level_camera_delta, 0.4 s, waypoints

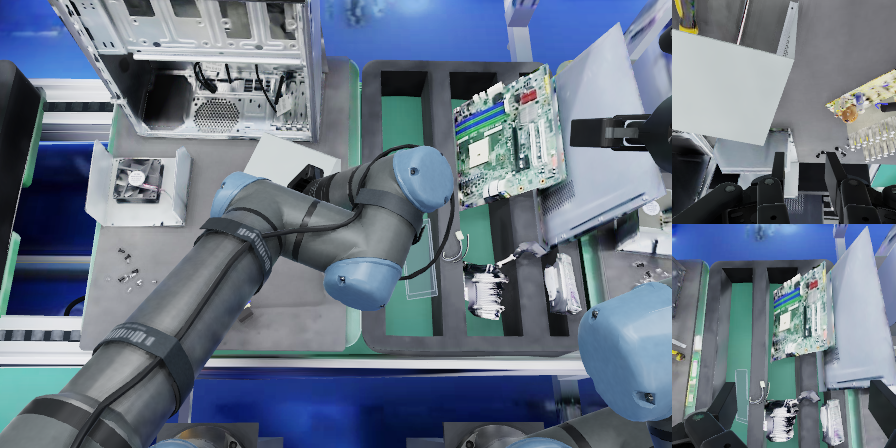R 308 550 301, -2 88 48, 100 2 0, 88. L -91 824 304, -62 77 12, -13 6 -99, 30. Camera 985, 0 94 34, 100 0 0

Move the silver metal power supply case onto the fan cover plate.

L583573490498530517499
